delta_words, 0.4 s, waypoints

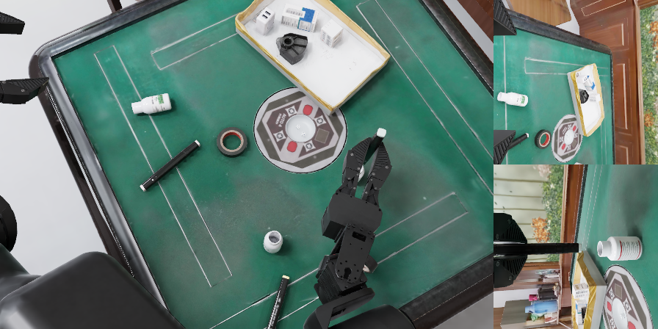R 213 788 292, 36 25 90, -93 0 37, 16. L -333 714 432, 71 59 38, 46 3 -89, 108. Camera 968, 0 95 32, 100 0 0

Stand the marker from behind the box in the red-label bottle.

R left 2 down 35 tipnear 1 close 16
